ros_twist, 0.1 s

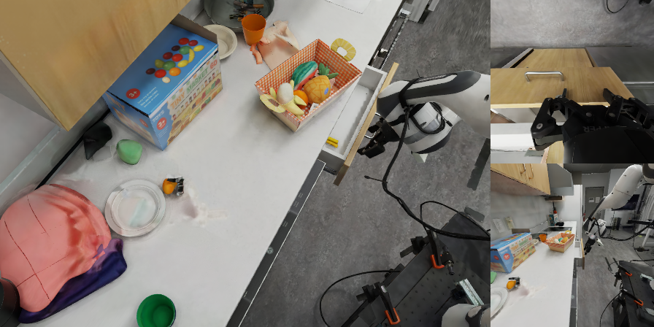R 532 -208 -61, 38 16 -91, -35 94 2, 88. Camera 348 439 906, 34 -29 -89, -65 -76 0

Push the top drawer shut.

twist: {linear: {x: 0.089, y: 0.032, z: -0.004}, angular: {x: 0.00, y: -0.06, z: 0.01}}
gripper: {position: 0.088}
